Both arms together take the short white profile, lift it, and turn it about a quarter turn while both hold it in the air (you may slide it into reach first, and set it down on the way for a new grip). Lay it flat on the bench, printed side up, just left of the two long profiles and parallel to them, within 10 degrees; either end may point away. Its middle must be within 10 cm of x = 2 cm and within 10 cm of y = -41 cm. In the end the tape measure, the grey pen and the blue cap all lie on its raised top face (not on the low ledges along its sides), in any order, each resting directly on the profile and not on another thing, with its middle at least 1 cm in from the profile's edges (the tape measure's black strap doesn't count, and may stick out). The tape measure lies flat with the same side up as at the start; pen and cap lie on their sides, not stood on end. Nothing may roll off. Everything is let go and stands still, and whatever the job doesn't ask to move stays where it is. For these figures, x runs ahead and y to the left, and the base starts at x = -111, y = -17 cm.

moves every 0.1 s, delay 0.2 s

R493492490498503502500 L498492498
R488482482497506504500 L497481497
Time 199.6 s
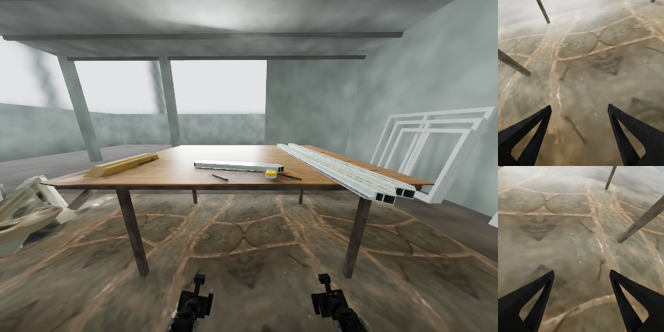C516 R587691366509562578599484502089e578662215 L443692367492562578599515498089e449662215 E500516

R481477477496508505500 L495475496
R479479476496508506500 L494474497501501500500
R476471471495509507500 L493467494500503500500
R476465465495511507500 L491459492499504501500
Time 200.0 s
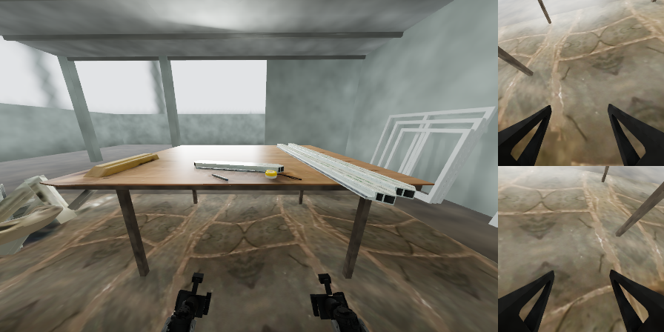C516 R581684359512567573599489494089e571661211 L441685365492562578599516498089e447661214 E500516

R482472478496507505500 L491467495
R483469481495505505500e592485502 L491463495500503501500
R491464477492506504500e606491512 L493459492498505501500
R498449474492508502500e597492518 L491452491498507502500
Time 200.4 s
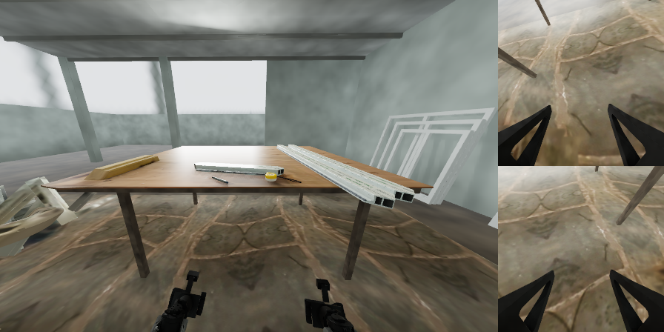C516 R570680351511571570599499486089e567661207 L436679362493564576598517495089e441659213 E500516

R486440470494507504500e563483508 L486450492498507503500
R483451473492504503500e541474505 L491467496499504502500
R487450478496502502500e522468500 L490466493498506503500e452452497
R496465490497501500500 L498475495498505501500e466455496
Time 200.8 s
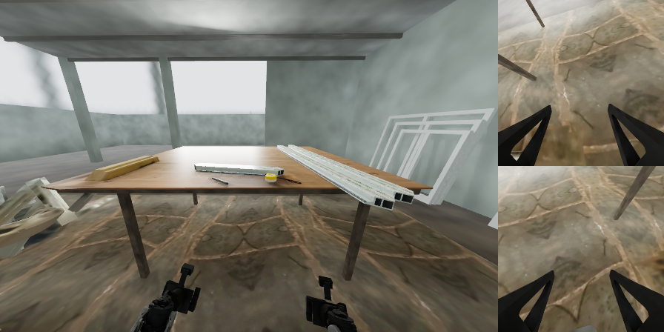C515 R570671345516575564597500475089e581660209 L433666361499566575597519485089e427654214 E500516

R502464496498502500500 L495466492497508502500e459450497
R500460499501501501500 L487454491497509504500
R500468500499501500500 L490463496498506503500
R501466500500501500500 L492462496498506503500e462445501
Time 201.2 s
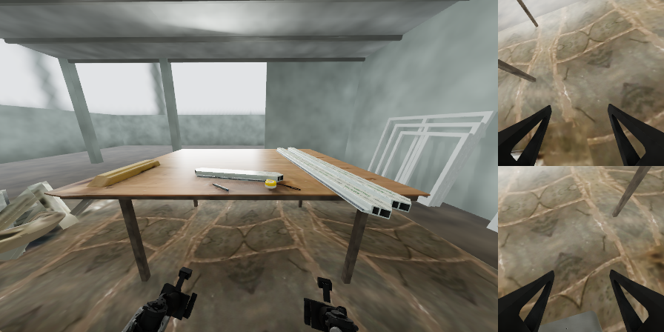C515 R568662341516576564597500476089e585654207 L430663354504571570595520475089e413643210 E500516

R501474500498501500500 L499474496498504501500e473451500
R501468500 L496467492496508502500e461442501
R501460501502500500500 L488454491496511504500
R501468500499501499500 L490463495498508503500
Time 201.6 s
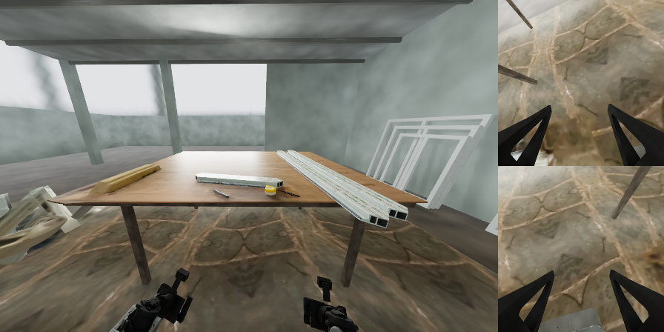C516 R572667340516576563597500475089e587658206 L433668352508574567592520467089e405640210 E500516

R500465500 L490461496497508503500e468440504
R499459501501499500500 L494457492495511503500
R499468501498500500500 L497467493496509502500e470438505
R498465501498500500500 L488460495497508504500e468431507
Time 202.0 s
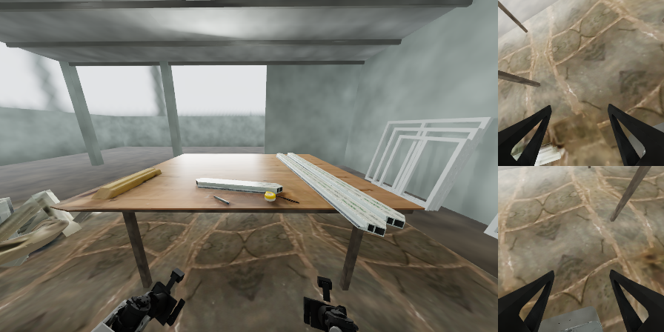C516 R564669345515576564597501476089e582661210 L423670350514578561588519456089e386633213 E500516

R495459501501498500500 L491455491495511504500
R496468501498499499500 L496466493496509503500
R495465502500498499500 L491461496497509504500e475432508
R496473502498499499500 L498473496498506501500e485445506
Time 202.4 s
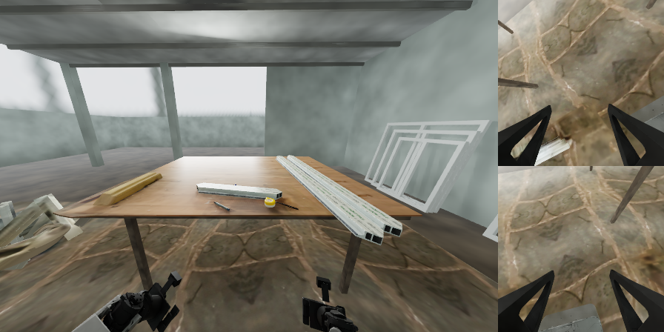C516 R566665345514576564598501478089e586657212 L422664349516582555581521445089e379617217 E500516

R494466502498499499500 L495466492496510502500e479433508
R491458503501497500500 L490455492495512504500
R492466503499498500500 L492463496496508503500
R493463504499498499500 L490459499498508503500
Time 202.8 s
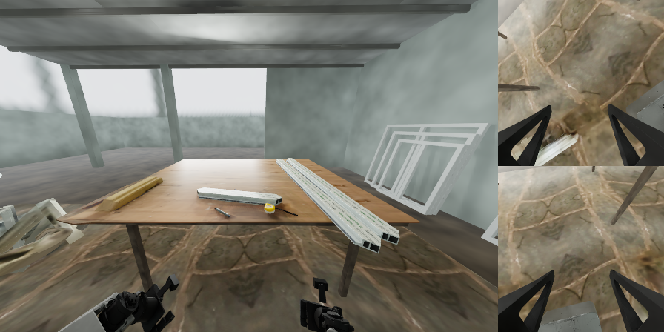C516 R562666341512576563598500481089e585657208 L420667341521587546572518433089e370607215 E500516

R489457504501496500500 L494457493496511502500
R491467503499497500500 L495470492496508503500e489442509
R493463504498498499500 L491463497497508504500e489440510
R488457504501496500500 L493454495496511503500
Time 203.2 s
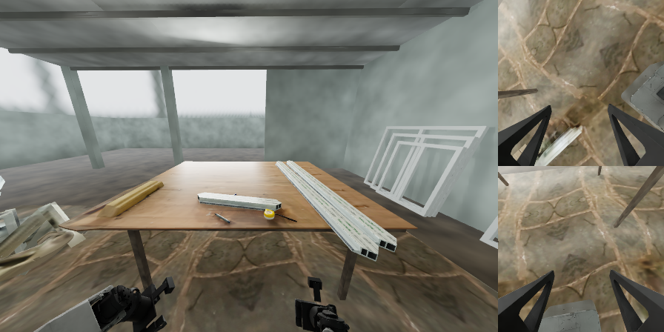C517 R559669341509576564599501484089e587660208 L417668339522590538563517424089e364598220 E500516

R491466503499497499500 L494462497498508502500
R491463504498497499500 L490460500499508503500
R487457505501495500500 L494457493495510502500
R491466504499497499500 L497468493496507502500
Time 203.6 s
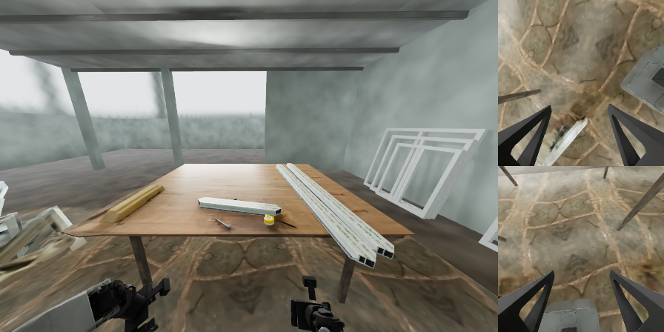C516 R554664342506576564599501490089e589655212 L413662338524592532554515417089e360586222 E500516

R492463505499498498500 L492461499499507503500
R486458504501496500500 L493456495497510502500
R489466503499497499500 L497468493497507501500
R492464505498497499500 L493463498499506503500
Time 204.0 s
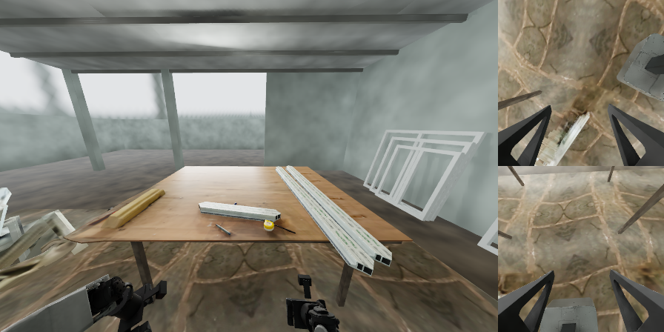C516 R548665342502576565600501496089e593657215 L411664331524595521543509410089e361584222 E500516

R488457504501495500500 L494457493497508502500
R492466503499498499500 L497468493497506501500
R493464505499498498500 L493464497498506502500
R487458503501496500500 L494457494497508501500
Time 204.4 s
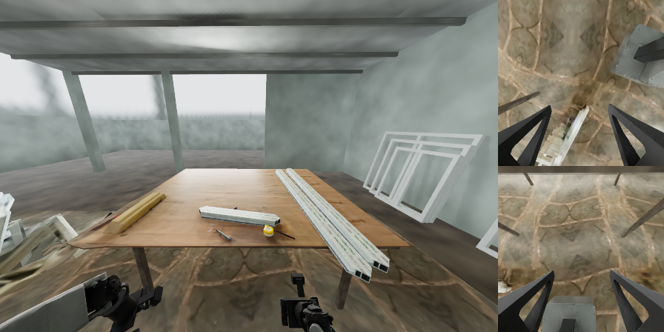C516 R546660341499576565600501501089e597651216 L409659327522596515534507406089e361575221 E500516

R491466503499498499500 L498468494498505501500
R495463505499499499500 L493464496499505502500
R491457504501497500500 L495458491498506501500
R493466503499498499500 L497469492498504500500
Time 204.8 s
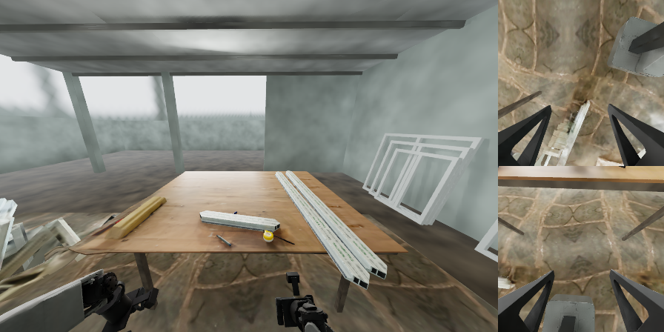C516 R540665346495576564600501506089e596656223 L404663327521597510527504404089e358577224 E500516

R494464504499498499500 L493465494499504502500
R493458503501497500500 L495459491498505500500
R496467502499499499500 L498470492498504500500
R498464504 L494466493499503501500
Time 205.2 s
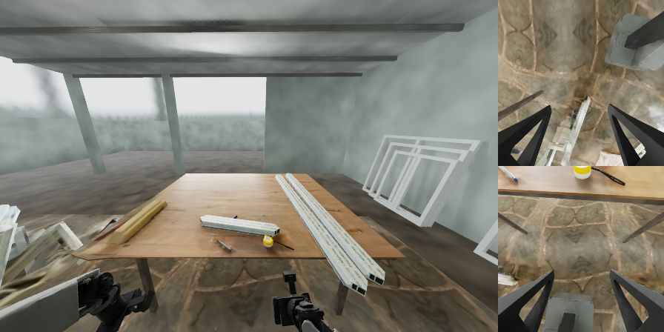C516 R533664342492577564599501512089e596656223 L399662319521598507523502403089e356573218 E500516

R497457502501499501500 L495460491
R497467501499500499500 L497469491
R498464502 L491466493499502502500
R498473501 L499476496
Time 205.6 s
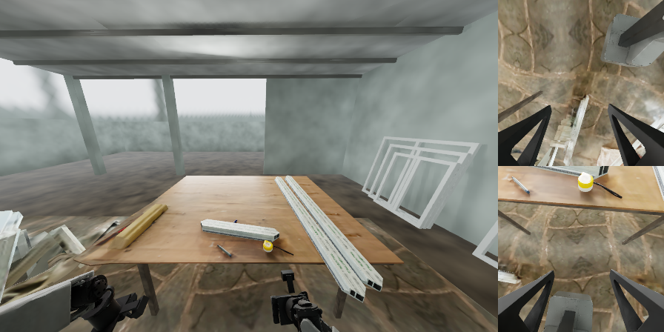C516 R534662346492576564599501511089e597654226 L397660321520598504519500402089e355567223 E500516

R500483501 L502485497
R499490501e503494503 L504492499
R499494500e505501503 L505498499
R499495500e505504503 L505499499
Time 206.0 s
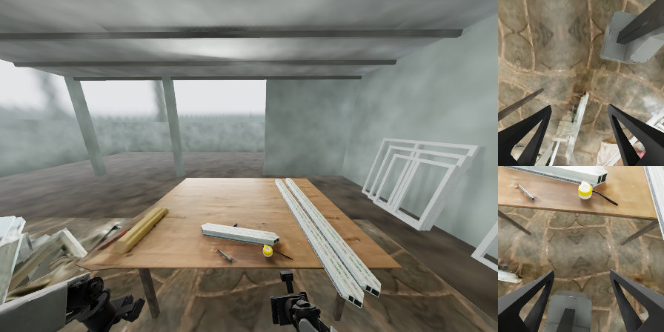C515 R535665345493577564599500511089e597656226 L396663319519598504519501402089e356567222 E500516

R500495501e506506504 L504498499
R500497501e506507504 L503497500
R500498500e506508503 L501498500
R500498500e506508503
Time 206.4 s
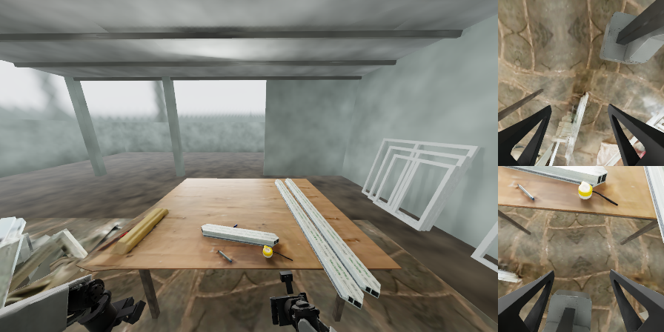C516 R535667346494577563600500510089e596656225 L397665320519598504518500402089e356569223 E505525

Re506508503
Re506508503
R500498500e506508503
Re506508503
Re506508503
Re506508503
R500498500e506508503
Re506508503
Re506508503
Re506508503
Re506508503
Re506508503
Re506508503
Re506508503
Re506508503
Re506508503
E561683
E561683
E529639
E501563
E500512
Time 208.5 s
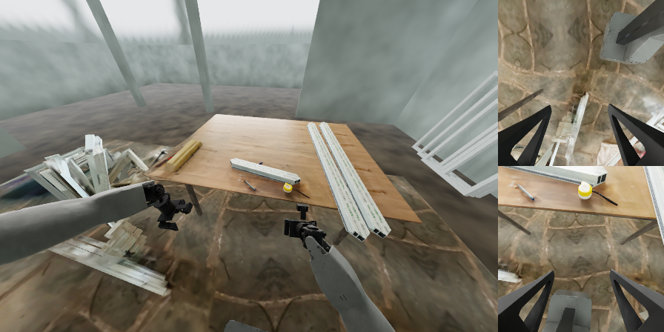C539 R554664334508577563599500488089e587653203 L413662339520598499496500400089e352566253 E512543

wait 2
B505500500
B510499498
B515499497
B518498496
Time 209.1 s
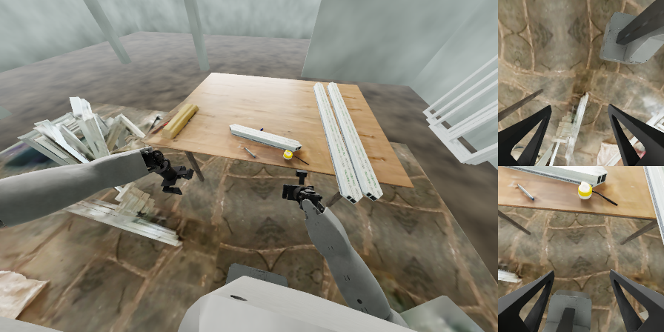C553 R557661333508577563599500489089e591650203 L416659337520598499497500400089e356563251 E512553

B519498496
B519498495
L500498500 B519497495
B519497495
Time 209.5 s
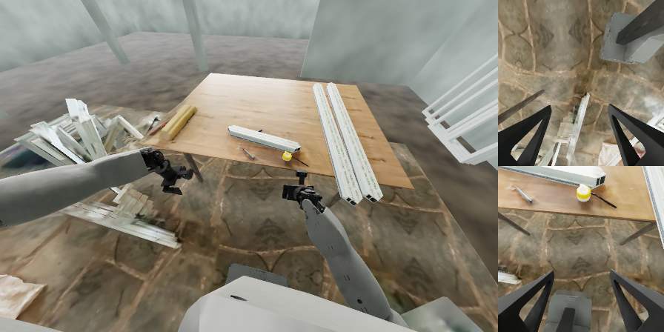C553 R557662335507577563599500489089e592651205 L417660338520598500497500400089e356564252 E512553

B519497495
L500498500 B519497496
L500498500 B519497496
B519497495
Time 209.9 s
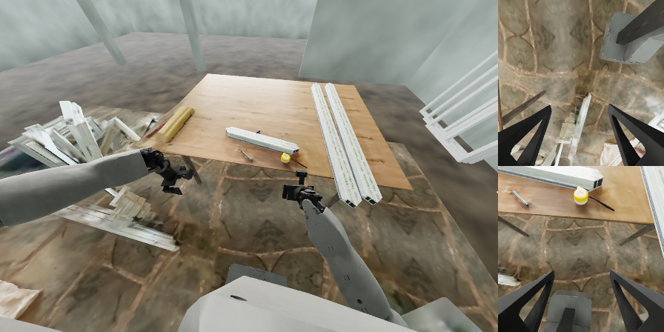C553 R558659334507577563599500489089e593648204 L417657337520598500497500400089e357561251 E512553

B519497495
B519497495
L500498500 B519497496
L500498500 B519497496
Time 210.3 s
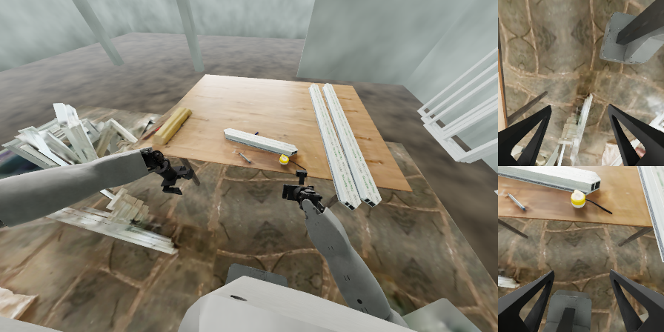C553 R558661331508577563599500488089e592651201 L418660336520598499496500400089e356564250 E512553

B519496496
B519496495
B520496495
L500498500 B520497495
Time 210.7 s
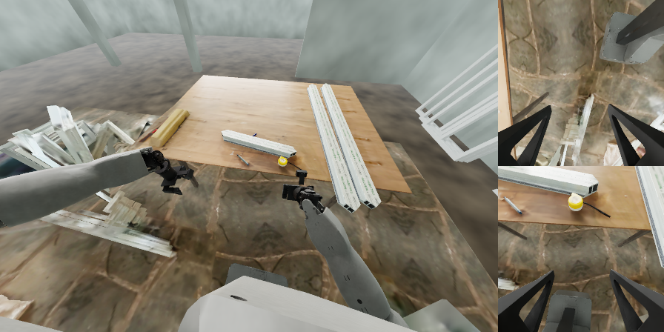C553 R558658334507577563599500489089e593648204 L418657338520598500497500400089e357561251 E512553

B520497495
B519497496
B519497496
L500498501 B519497496
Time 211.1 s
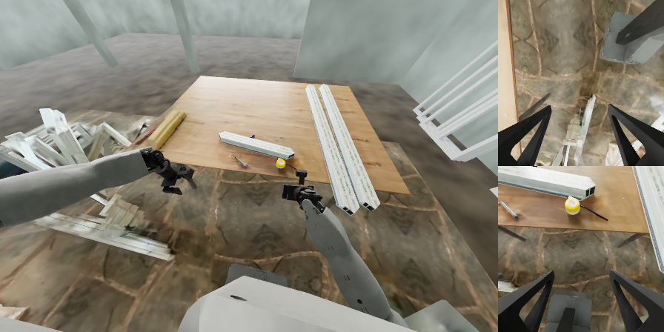C553 R557663333507577563599500489089e592652203 L417661337520598499497500400089e356565251 E512553

B519497495
B519497495
B519497495
B519497495
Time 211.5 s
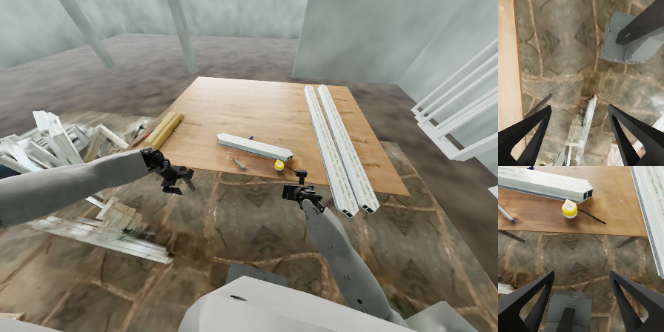C552 R559658337507577563599500489089e594648206 L419657340520598500497500400089e359561254 E512553

B519497496
B519497496
B519497495
B519497495
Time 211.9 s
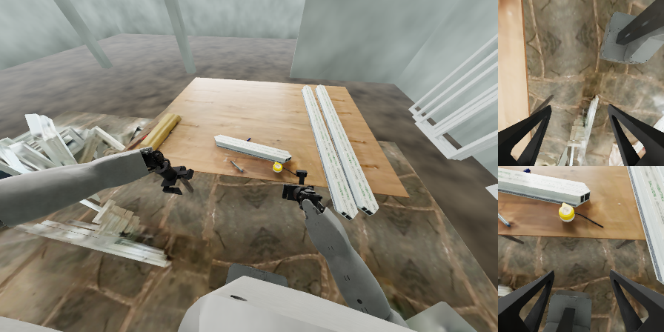C553 R560658336507577563599500489089e594648205 L419657339520598499497500400089e359561253 E512553

B520497495
B520497496
B520497496
B519496496
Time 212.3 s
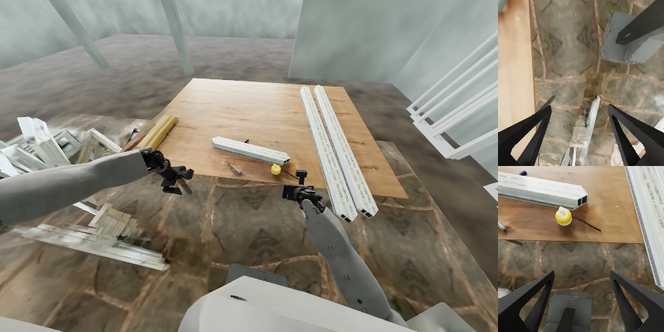C552 R551658337508577563599500488089e585648206 L411656341520598499496500400089e350560255 E512553

B519496495
B519497495
B519497495
B519497495
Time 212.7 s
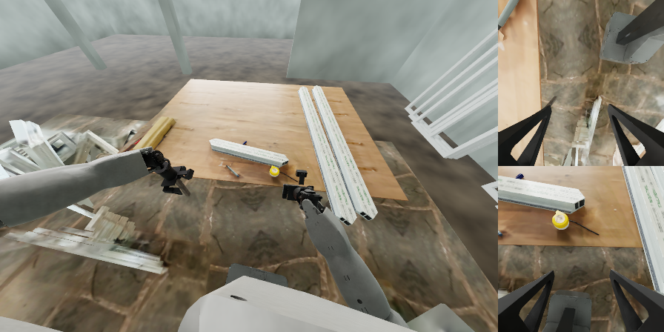C552 R561656334507577563599500489089e596646204 L421655338520598499497500400089e360558251 E512553

B519497496
B519497496
B519497496
B520497495
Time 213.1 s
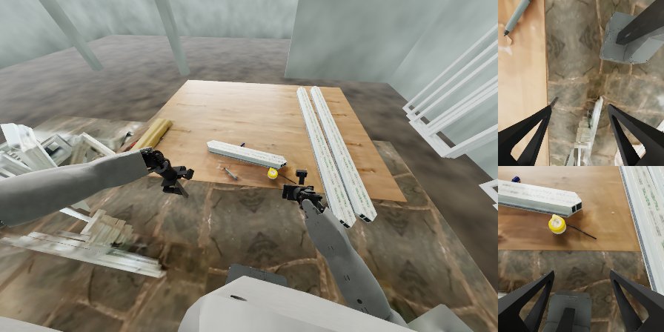C553 R560659336507577563599500490089e596649206 L420658338520598500498500400089e360562251 E512553

B520497495
B520497495
B519497495
B519497495
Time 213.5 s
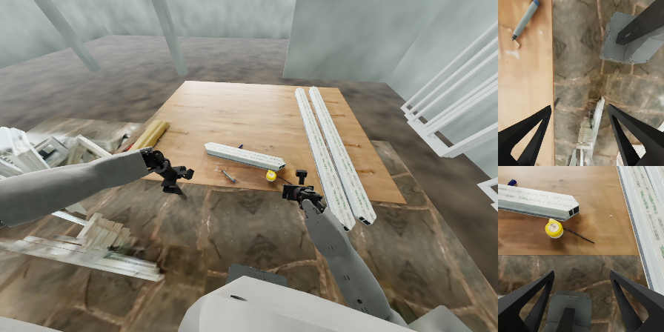C552 R558659334508577563599500489089e593648204 L418657338520598499497500400089e357561251 E512553

B519497496
B519497496
B519497496
B519497495
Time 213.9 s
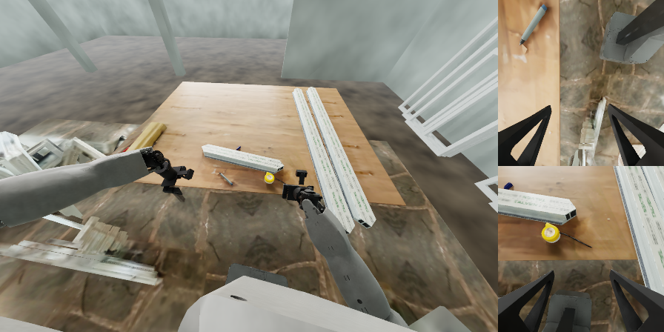C553 R557659335508577563599500488089e590648205 L416657340520598499496500400089e355561254 E512553

B519497495
B520497495
B520496495
B520496496
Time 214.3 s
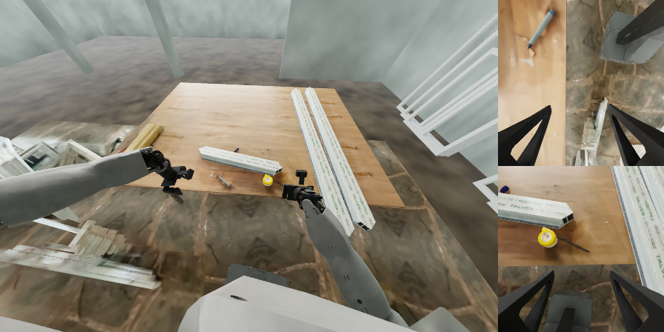C552 R557659337508577563599500488089e591649207 L417657342520598499496500400089e356561256 E512553

B519497496
B519497496
B519497495
B519497495
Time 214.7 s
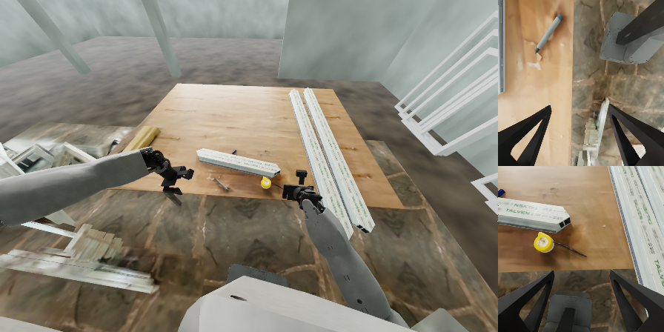C553 R557659336507577563599500489089e592649205 L417657339520598499497500400089e356561253 E512553

B520497495
B520497495
B519497496
B519497496
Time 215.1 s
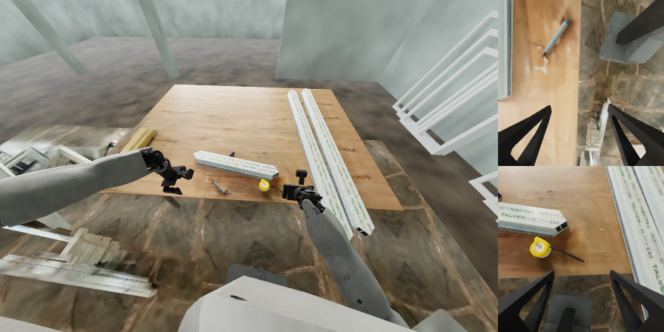C553 R557659335508577563599500488089e592649205 L417658339520598499496500400089e356562253 E512553

B519497496
B519497495
B520497495
B520497495
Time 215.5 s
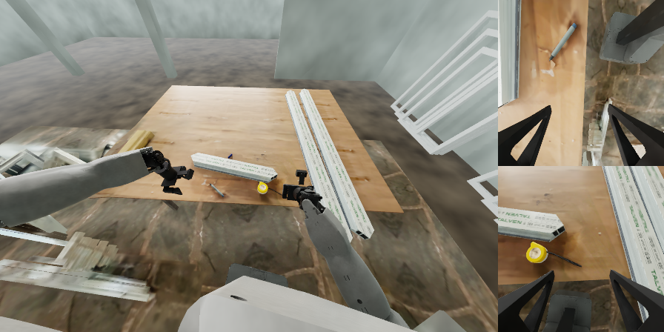C553 R561660337506577563600500491089e598650208 L421659338520598500499500400089e361563251 E512553

B520497495
B519497496
B519497496
B519497496
